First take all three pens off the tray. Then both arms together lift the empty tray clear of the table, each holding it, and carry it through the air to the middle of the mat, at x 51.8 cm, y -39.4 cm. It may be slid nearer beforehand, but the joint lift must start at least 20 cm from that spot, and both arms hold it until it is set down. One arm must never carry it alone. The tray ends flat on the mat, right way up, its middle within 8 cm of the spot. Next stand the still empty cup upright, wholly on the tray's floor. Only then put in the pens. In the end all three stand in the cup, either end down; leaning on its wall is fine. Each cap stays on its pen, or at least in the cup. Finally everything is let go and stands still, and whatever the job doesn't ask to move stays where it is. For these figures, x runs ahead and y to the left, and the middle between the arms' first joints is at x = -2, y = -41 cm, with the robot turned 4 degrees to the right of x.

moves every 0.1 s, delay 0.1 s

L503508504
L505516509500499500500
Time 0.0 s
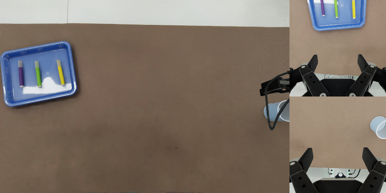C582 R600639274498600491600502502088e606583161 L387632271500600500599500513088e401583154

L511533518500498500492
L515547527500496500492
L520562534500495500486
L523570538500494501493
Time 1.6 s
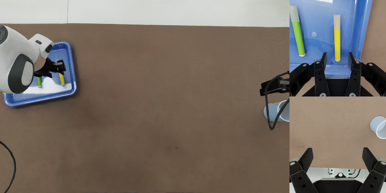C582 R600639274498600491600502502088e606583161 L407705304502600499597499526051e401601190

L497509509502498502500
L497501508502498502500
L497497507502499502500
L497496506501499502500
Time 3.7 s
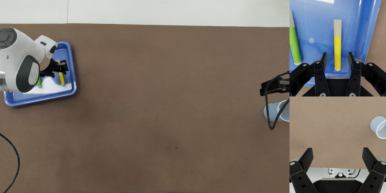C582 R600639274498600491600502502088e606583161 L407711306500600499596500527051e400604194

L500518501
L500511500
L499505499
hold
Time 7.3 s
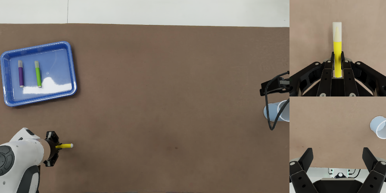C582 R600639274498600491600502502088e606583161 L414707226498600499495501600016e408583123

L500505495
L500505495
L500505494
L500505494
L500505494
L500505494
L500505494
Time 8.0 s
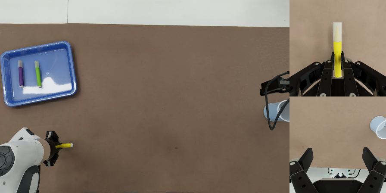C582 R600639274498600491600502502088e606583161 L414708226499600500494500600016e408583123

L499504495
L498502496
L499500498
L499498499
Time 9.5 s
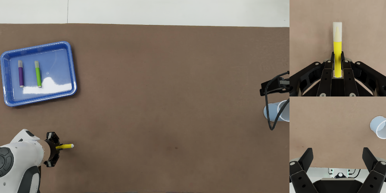C582 R600639274498600491600502502088e606583161 L414710225500600500493500600016e409583123

L500517499
L501518500
L501518501
L502514502
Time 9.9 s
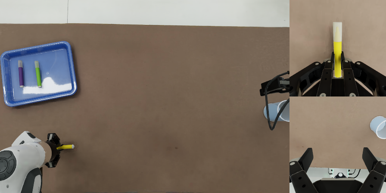C582 R600639274498600491600502502088e606583161 L413713224499600502493498600016e409583124

L502510502
L502507503498500500529
L502505503498500500529
L502503503498500500529
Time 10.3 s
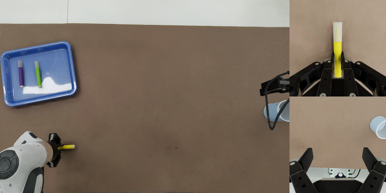C582 R600639274498600491600502502088e606583161 L413715224499600501493499600025e409582126

L502503503498500499519
L502493503498500499505
L502482503
L499460509498503500500
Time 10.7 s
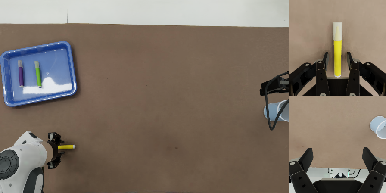C582 R600639274498600491600502502088e606583161 L413714224500600501493499600044e409583125

L497440513498506500500
L486438535499517500500
L476446554499527500500
L467467570499536501504
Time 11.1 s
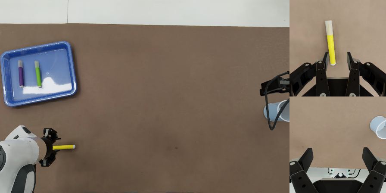C582 R600639274498600491600502502088e606583161 L412698232501600503507497600044e408583124

L462487581496540502500
L461504589494542503506
L461513594493543503500
L461515597493543504500
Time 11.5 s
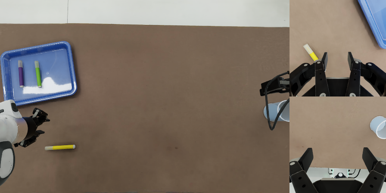C582 R600639274498600491600502502088e606583161 L402692254502600506548494587050e405582139

L460514597494543504500
L459511595494543504500
L459509594495543505500
L460512588495541505506
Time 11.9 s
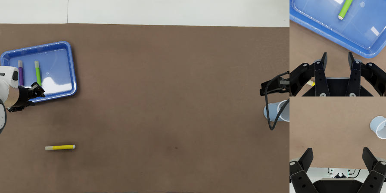C582 R600639274498600491600502502088e606583161 L392693281503600505582495557050e400587165

L462517583495538505506
L470531564495528504506
L477542547495520504500
L485543528496511504500
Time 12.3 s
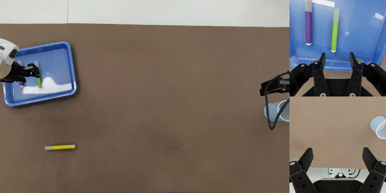C582 R600639274498600491600502502088e606583161 L383698300503600504596496527056e396596182

L491537516496506504500
L493523510497503504500
L493513507498502504500
L493508506499502504500
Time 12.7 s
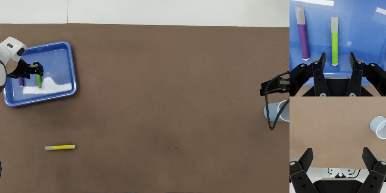C582 R600639274498600491600502502088e606583161 L382706303503600501597497523056e395600189

L493507505499502504500
L493508505498501504500
L493508504498501504500
L493508504498501504500
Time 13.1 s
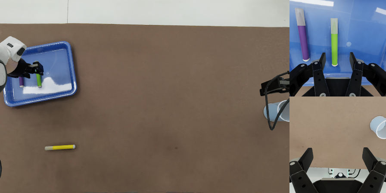C582 R600639274498600491600502502088e606583161 L382705303503600502597497523056e395601189

L493508504498501504500
L493508503498501504500
L493509503498501504500
L495508504498500503500
L495508504498500502500
L496508504
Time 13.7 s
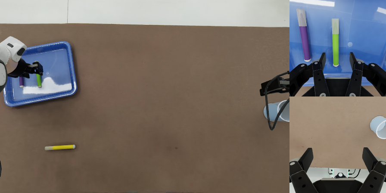C582 R600639274498600491600502502088e606583161 L382705303502600502598498522056e395601189

L496508503
L496508503
L496508503
L496507503
L496507503
L496507503
L496507503
L496508503
L496507503
L498505502
L498503500
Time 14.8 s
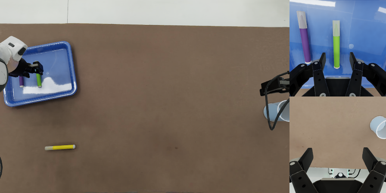C582 R600639274498600491600502502088e606583161 L381707304501600501598499521056e394602190

hold
hold
hold
L499506498
L499512498499498501500
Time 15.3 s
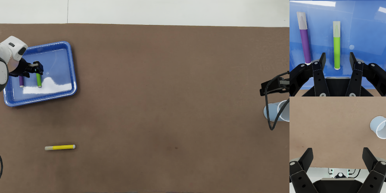C582 R600639274498600491600502502088e606583161 L381707304501600501598499521056e394602191

L499519499
L500523499
L500522501
L500520501
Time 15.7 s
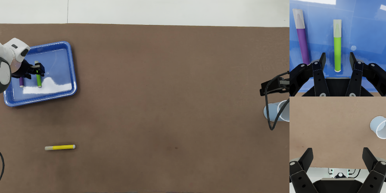C582 R600639274498600491600502502088e606583161 L381712304501600499598500521056e394604193

L500514501
L500508501
L500504500
hold
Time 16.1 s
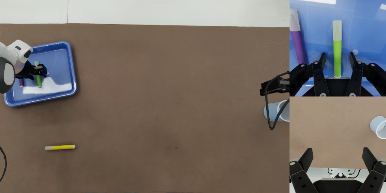C582 R600639274498600491600502502088e606583161 L381716304501600499598500521056e394605194

L500501500502498501460
L500501500502498501460
L500501500502498501460
L501501499501498501461
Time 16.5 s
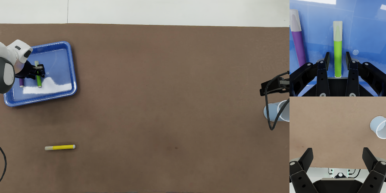C582 R600639274498600491600502502088e606583161 L380715304500600499598500522023e394605194

L500500500500500500477
L500500500500500500484
L500500500500500500485
L500500500500500500485
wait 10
L501500499500499500490
L501501497501498501490
L501501497
L501501497
L501493497
L501485497
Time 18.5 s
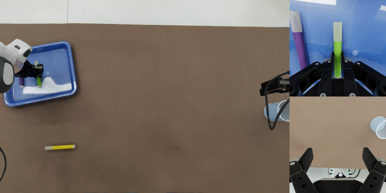C582 R600639274498600491600502502088e606583161 L380715305500600499598500522015e394605193

L502465493501496501490
L502445489500494500490
L507440465500480500490
L511443443500467500490
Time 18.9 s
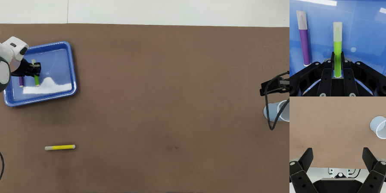C582 R600639274498600491600502502088e606583161 L380705304500600500596500529015e395601189

L515463420500456500490
L518481403499450499490
L520493395500447499490
L520499395501445499490
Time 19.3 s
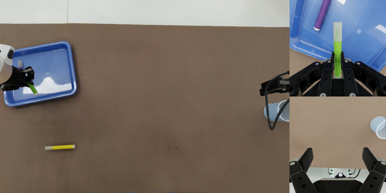C582 R600639274498600491600502502088e606583161 L384695284498600498571503570015e398590172

L520500396503445499490
L519499397503444499490
L517507407504450499490
L516514416504455498490
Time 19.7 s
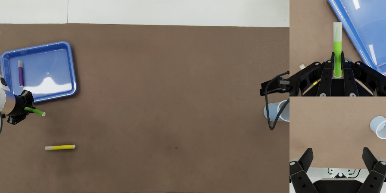C582 R600639274498600491600502502088e606583161 L389696257498600496523504597015e402583152

L514526438504468498490
L511534458504478498490
L507533476503488497490
L505528487503493497490
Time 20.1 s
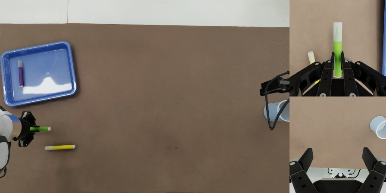C582 R600639274498600491600502502088e606583161 L392704243497600498497502600015e404581140

L504517494502495497490
L504510498502496497490
L504505499502497497490
L504504499502497497490
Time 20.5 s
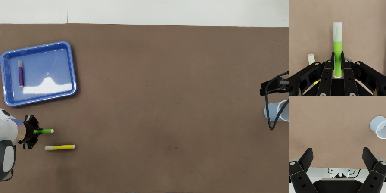C582 R600639274498600491600502502088e606583161 L392708241498600498495501600015e404581140

L504503499501497497490
L504503498501497497490
L504503498501497498490
L503503498501497498490
L503503498501497498490
L503503498501498497490
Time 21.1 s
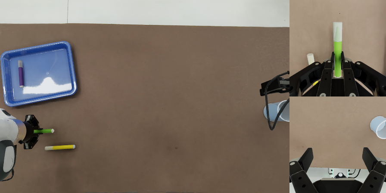C582 R600639274498600491600502502088e606583161 L392708241498600499495501600015e404581140

L503503498501498497490
L503503498501498497490
L503503498501498497490
L503507498501498497490
L503510497
L502512498
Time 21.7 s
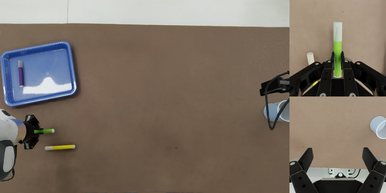C582 R600639274498600491600502502088e606583161 L392709241499600499493501600015e404581141

L502512499
L502509499
L502506500
L501503500501500499529
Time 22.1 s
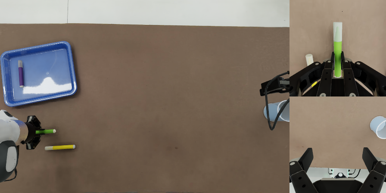C582 R600639274498600491600502502088e606583161 L392711241499600499493501600015e404582142

L501501500501500499529
L501501500501500499529
L501501500501500499519
L501491500501500499506
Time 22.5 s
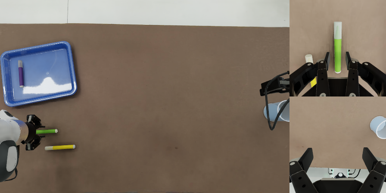C582 R600639274498600491600502502088e606583161 L392711241499600499493501600044e403582142

L501481500
L497463509501507499500
L492446518501513499500
L481449538500527499500
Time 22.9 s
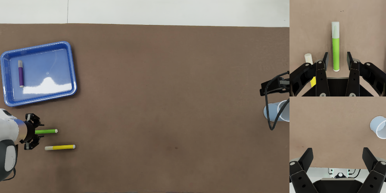C582 R600639274498600491600502502088e606583161 L392706244499600500498500600044e403582142

L471459555500538499500
L464477568499547500505
L460494577497550500505
L460505583496552501507
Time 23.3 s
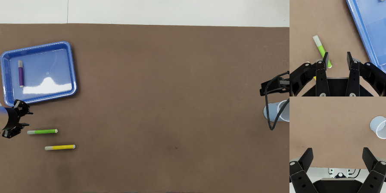C582 R600639274498600491600502502088e606583161 L383693260500600504540496592049e401583149

L459510587496553501500
L460509588496553501500
L460506588496553501500
L464508581497548500500
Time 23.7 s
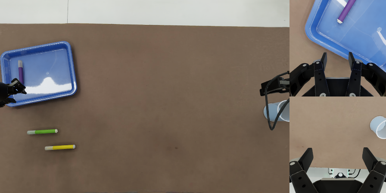C582 R600639274498600491600502502088e606583161 L371696283499600502582499557051e396590171

L468511575497544500500
L478522556498533499505
L485530541498523499505
L493529524498513499505
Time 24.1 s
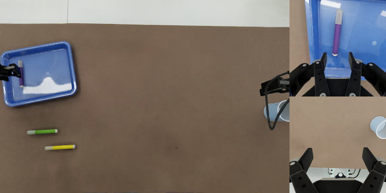C582 R600639274498600491600502502088e606583161 L362702301500600501597500523056e391600187

L497523513498508500500
L500510508499505500500
L500501506500503500500
L499496506
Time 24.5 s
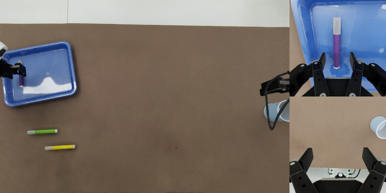C582 R600639274498600491600502502088e606583161 L361709303500600499598500519057e389605193

L499495505
L499496504
L499497503
L499497503
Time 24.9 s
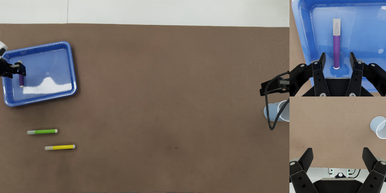C582 R600639274498600491600502502088e606583161 L361708303500600500598500519057e389605193

L499497503
L499497503
L499497503
L500497503
L500498503
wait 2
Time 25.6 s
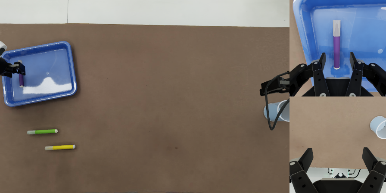C582 R600639274498600491600502502088e606583161 L361708304500600500598500518057e389605193

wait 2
L500506500
L499512500
L499518499
L498522500
L498521501
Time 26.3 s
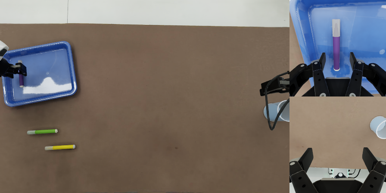C582 R600639274498600491600502502088e606583161 L361712304501600499599500517057e389606194

L498519502
L498512502
L499506501
L499502501
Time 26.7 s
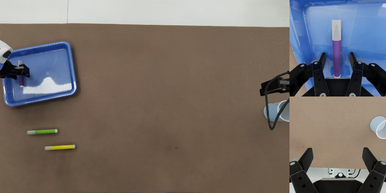C582 R600639274498600491600502502088e606583161 L361716304501600498599500517057e388608196

hold
L499501501502499501460
L499501501502499501460
L499501501502499501460
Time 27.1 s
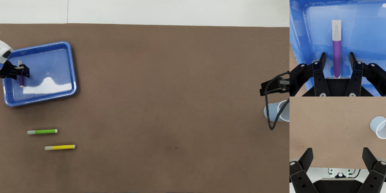C582 R600639274498600491600502502088e606583161 L360715304500600499598500517039e388608196

L503502499502500500461
L504503498501500500477
L503503498501500500484
L503494498501500500485
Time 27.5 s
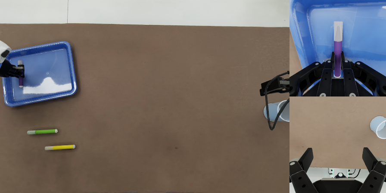C582 R600639274498600491600502502088e606583161 L360715304500600499598500517015e388608195

L503484498501500500485
L505464495501497500490
L507444491501494500490
L519440472500479500490
L531443455500464500490
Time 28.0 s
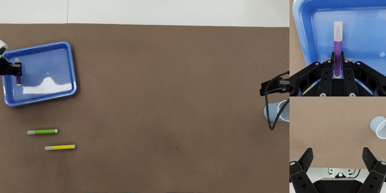C582 R600639274498600491600502502088e606583161 L361705305500600500597500522015e390604192

L542462438500452500490
L548481425499446500490
L549493417499443500490
L548499417501442500490
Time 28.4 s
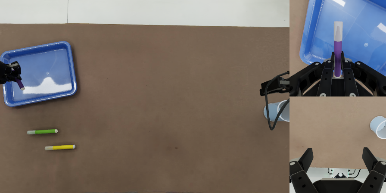C582 R600639274498600491600502502088e606583161 L373695291500600498574501567015e395594179

L545501418502442501490
L544500419502442501490
L539507425502446501490
L534515431503452501490
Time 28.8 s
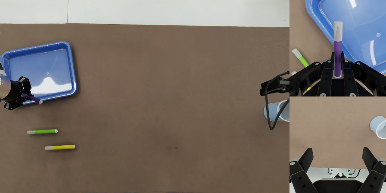C582 R600639274498600491600502502088e606583161 L388696272500600497525503597015e400586164

L523527447503465501490
L514535461503477501490
L506533475502487501490
L503528484502492501490
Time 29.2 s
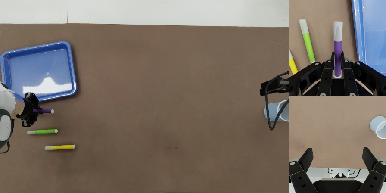C582 R600639274498600491600502502088e606583161 L394704261501600498497502600015e402584156

L502517490502495501490
L502510493502496501490
L502506494501497501490
L501504494501497501490
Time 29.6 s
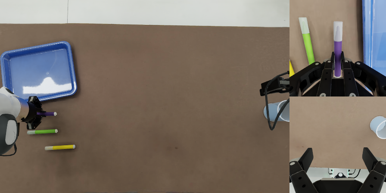C582 R600639274498600491600502502088e606583161 L394708260500600498496502600015e402584157

L501504494501497501490
L501504494501497501490
L501504494501497501490
L501503495
L501501496
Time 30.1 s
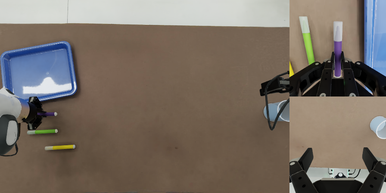C582 R600639274498600491600502502088e606583161 L394709259500600499493501600015e402584157

L500499497
L499498498
L498497498
L498497498
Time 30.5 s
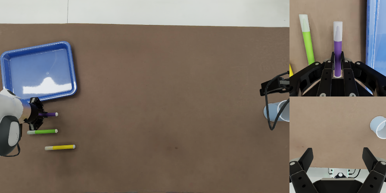C582 R600639274498600491600502502088e606583161 L395709259500600499493501600015e402584157

L498497497
L498497497
L498497497
L498497498
L498497498
L498497498
L498497497
L498502497
L498507497
L499512497
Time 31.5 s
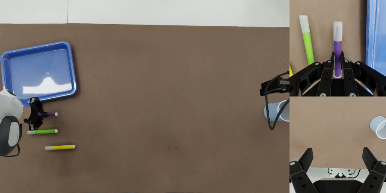C582 R600639274498600491600502502088e606583161 L394710259500600499493501600015e402584157

L499515498
L499516499
L499516501
L499513503
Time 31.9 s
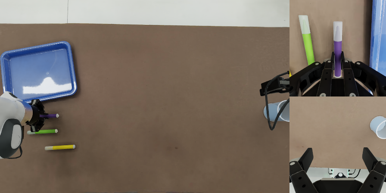C582 R600639274498600491600502502088e606583161 L394713257500600500493500600015e402584157

L499509503
L499506504500500500529
L499504504500500500529
L499504503500500500529
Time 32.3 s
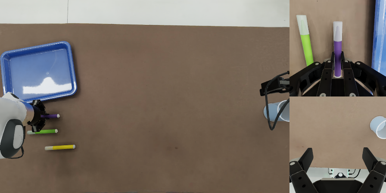C582 R600639274498600491600502502088e606583161 L394714258500600500493500600025e402584158

L499504503499500500519
L499495502499500500506
L499485502
L496466504
